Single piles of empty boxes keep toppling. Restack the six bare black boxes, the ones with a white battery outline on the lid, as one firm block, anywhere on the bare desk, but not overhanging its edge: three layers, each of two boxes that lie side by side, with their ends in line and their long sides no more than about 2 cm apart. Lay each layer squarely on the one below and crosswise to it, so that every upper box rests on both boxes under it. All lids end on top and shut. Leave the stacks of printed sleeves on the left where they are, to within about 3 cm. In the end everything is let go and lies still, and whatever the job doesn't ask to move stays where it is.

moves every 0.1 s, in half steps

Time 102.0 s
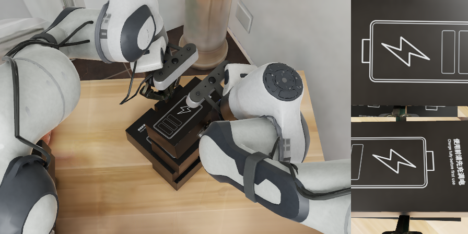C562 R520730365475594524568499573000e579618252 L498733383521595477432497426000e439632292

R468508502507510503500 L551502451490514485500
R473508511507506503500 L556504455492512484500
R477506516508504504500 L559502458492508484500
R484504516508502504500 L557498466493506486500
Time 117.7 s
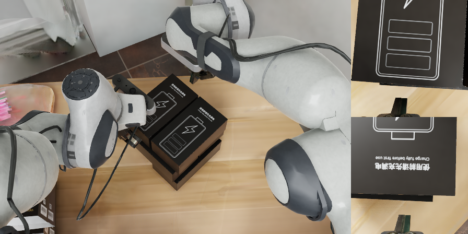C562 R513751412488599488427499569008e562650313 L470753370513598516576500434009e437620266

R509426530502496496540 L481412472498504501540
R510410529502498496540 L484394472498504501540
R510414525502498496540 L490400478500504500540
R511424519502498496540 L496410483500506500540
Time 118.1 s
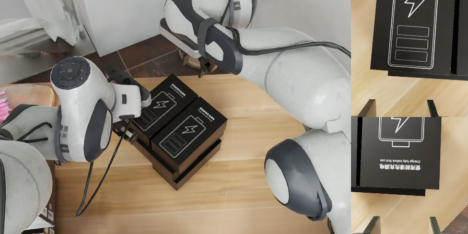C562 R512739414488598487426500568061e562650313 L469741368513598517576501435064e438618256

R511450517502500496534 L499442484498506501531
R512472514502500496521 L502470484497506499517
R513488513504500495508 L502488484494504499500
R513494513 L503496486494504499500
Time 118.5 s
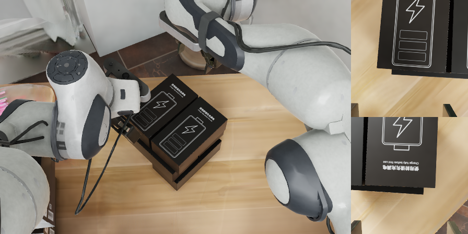C562 R512735414488598487426500567088e562650313 L468735368512598518575502434088e439618251

R513496513 L503496486494504499500
R513496513 L503496486494504499500
R513496513 L502494489
R512496511 L501494494
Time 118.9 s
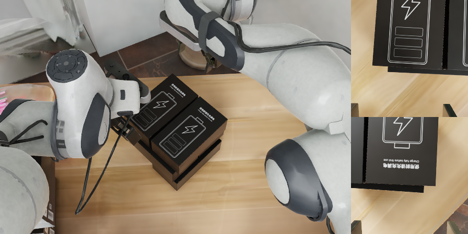C562 R513735415489599488426500567088e562650313 L469736367513598515575500433088e439618251

R510498510 L501494497
R504500507 L499496498
R502500503
hold
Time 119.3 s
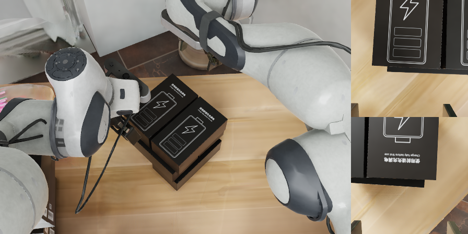C562 R514734416490599489426500567088e562650313 L469735367513598515574500433088e439618251

hold
hold
hold
hold
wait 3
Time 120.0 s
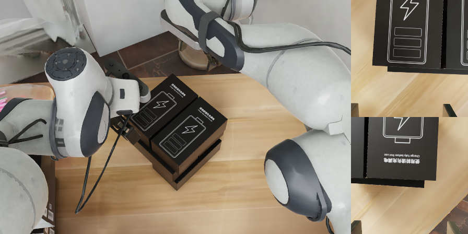C562 R514734416490599489426500567088e562650313 L469735367513598515574500433088e439618250

hold
hold
hold
hold
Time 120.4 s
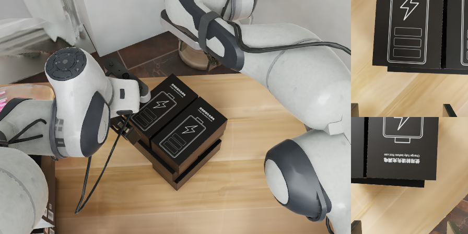C562 R514734416490599489426500567088e562650313 L469735367513598515574500433088e439618250

hold
hold
hold
hold
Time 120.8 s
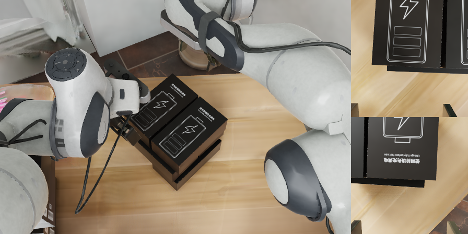C562 R514734416490599489426500567088e562650313 L469735366513598515574500433088e439618250

hold
hold
hold
hold
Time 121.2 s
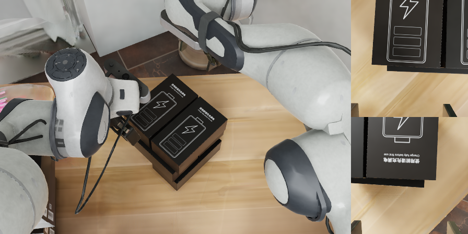C562 R514734416490599489426500567088e562650313 L469735366513598515574500433088e439618250

done
